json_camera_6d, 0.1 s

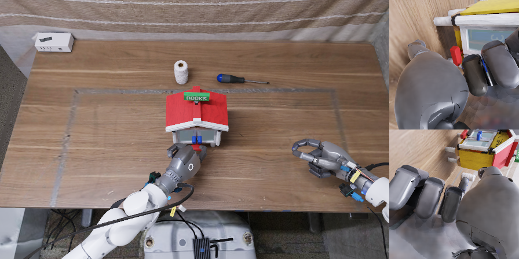R 289 62 877, -98 -8 18, -20 26 -94, 23, tips -35 -149 232, -30 -176 231, -14 -149 134, 6 -152 126, 27 -156 120. L -29 86 1014, -19 -31 93, 73 -68 -8, 86, tips -54 120 235, -58 219 233, -9 137 133, 10 139 129, 36 142 126. Camera 1037, 0 -43 -90
{"right": {"position": [0.289, 0.062, 0.877], "rotation": [-0.028, 0.961, 0.275, -0.199, 0.264, -0.944], "gripper": 0.023, "thumb": [-0.035, -0.149, 0.232], "index": [-0.030, -0.176, 0.231], "middle": [-0.014, -0.149, 0.134], "ring": [0.006, -0.152, 0.126], "little": [0.027, -0.156, 0.120]}, "left": {"position": [-0.029, 0.086, 1.014], "rotation": [-0.656, -0.667, -0.354, 0.730, -0.679, -0.075], "gripper": 0.086, "thumb": [-0.054, 0.120, 0.235], "index": [-0.058, 0.219, 0.233], "middle": [-0.009, 0.137, 0.133], "ring": [0.010, 0.139, 0.129], "little": [0.036, 0.142, 0.126]}}

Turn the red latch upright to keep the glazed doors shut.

{"right": {"position": [0.289, 0.062, 0.877], "rotation": [-0.028, 0.962, 0.273, -0.198, 0.262, -0.944], "gripper": 0.025, "thumb": [-0.034, -0.150, 0.231], "index": [-0.030, -0.176, 0.231], "middle": [-0.014, -0.149, 0.134], "ring": [0.006, -0.152, 0.126], "little": [0.027, -0.156, 0.120]}, "left": {"position": [-0.027, 0.087, 1.018], "rotation": [-0.656, -0.667, -0.354, 0.731, -0.679, -0.075], "gripper": 0.088, "thumb": [-0.054, 0.121, 0.235], "index": [-0.057, 0.218, 0.233], "middle": [-0.009, 0.137, 0.132], "ring": [0.010, 0.139, 0.129], "little": [0.036, 0.142, 0.125]}}
